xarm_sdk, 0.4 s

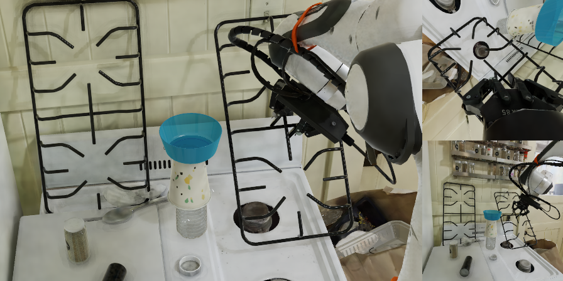R 622 -76 239, 44 27 -86, 58 64 50, 35. Camera -376 403 1006, 77 -25 -59, -31 -95 0
arm.set_servo_cartesian([622.2, -76.3, 239.5, 149.7, 7.5, 133.6])
arm.set_gripper_position(342)

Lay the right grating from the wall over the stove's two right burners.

arm.set_servo_cartesian([555.5, -75.8, 224.7, 156.2, -3.2, 133.0])
arm.set_gripper_position(3)
